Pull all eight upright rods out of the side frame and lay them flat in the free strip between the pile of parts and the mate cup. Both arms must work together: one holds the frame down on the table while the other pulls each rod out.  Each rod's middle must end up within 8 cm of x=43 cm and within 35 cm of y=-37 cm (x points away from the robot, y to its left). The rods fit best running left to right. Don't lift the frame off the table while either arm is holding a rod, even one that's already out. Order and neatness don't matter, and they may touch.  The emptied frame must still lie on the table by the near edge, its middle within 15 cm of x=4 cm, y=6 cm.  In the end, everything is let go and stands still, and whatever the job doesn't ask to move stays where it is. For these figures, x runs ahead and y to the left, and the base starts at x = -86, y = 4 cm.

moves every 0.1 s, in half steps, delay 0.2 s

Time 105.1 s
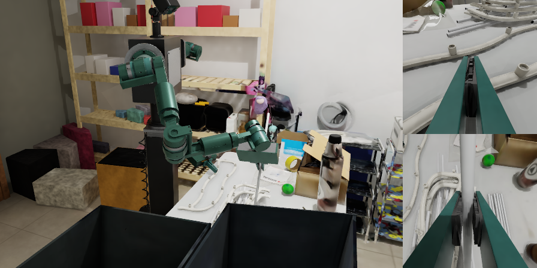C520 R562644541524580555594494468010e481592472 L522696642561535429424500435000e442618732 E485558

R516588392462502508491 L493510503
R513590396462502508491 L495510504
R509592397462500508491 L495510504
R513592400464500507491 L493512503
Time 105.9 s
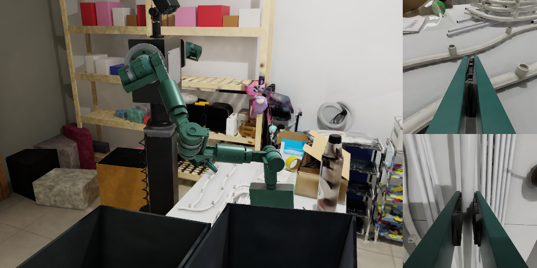C520 R568682497513599504595489472010e492593480 L522696642561535429424500435000e442618732 E485558

R512562492 L493510503
R510550498496500500491 L495510504
R504528500498502501514 L495510504
R501508502500500500511 L495510504
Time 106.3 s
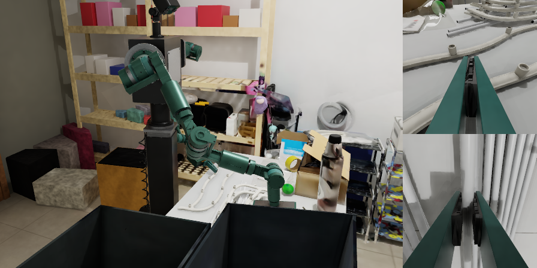C520 R570696492511599498596489473010e496597488 L522696642561535429424500435000e442618732 E485558

R501498502500500500506 L495510502
L493512503
L494512505
L495510504
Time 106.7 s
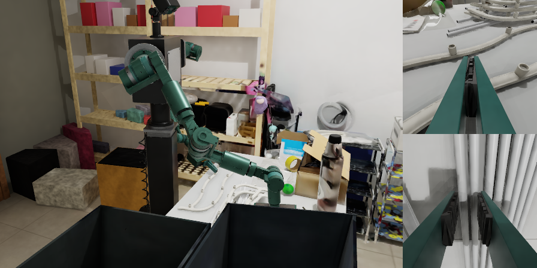C520 R571699493511599497596488473020e498598491 L522696642561536429424500435000e442618732 E485558

L495510502
L495510502
L495510504
L494512505
L493512503
L495510502
L495510504
L495510504
R496482502 L495486502
R493462503 L495462502
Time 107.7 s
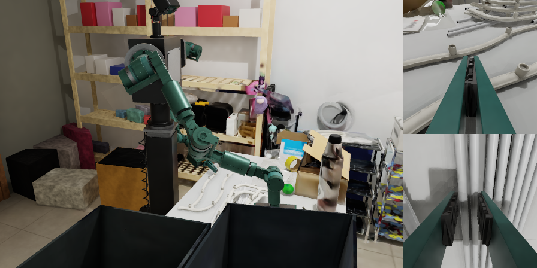C520 R571699493511599497596489473020e498598491 L522696642561535429424500435000e442618732 E485558

R479432503500500500505 L480446520502500504518
R468408506500500500505 L473432532501500502518
R451400509500498500518 L457436546501500502539
R440400513500498500515 L451436552500500500528
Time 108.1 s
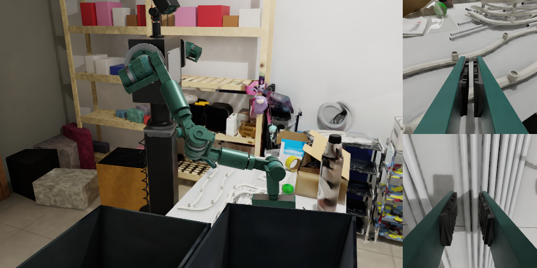C520 R569688494512599498595488472024e494594484 L519688646560539430425499434011e433614737 E485558

R438408512498500501521 L457448545500500500534
R442412513498500501514 L464460538501500502522
R458434510498498501512 L478480521501500502511
R472458506498498501506 L494496505
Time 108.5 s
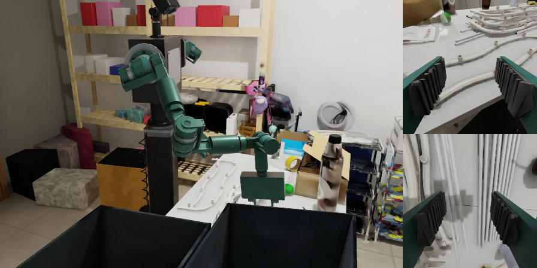C520 R559669497512599498595488472047e487587471 L511677655560539431425499434050e422606746 E485558

R486482502e490498493
R496496500
hold
hold
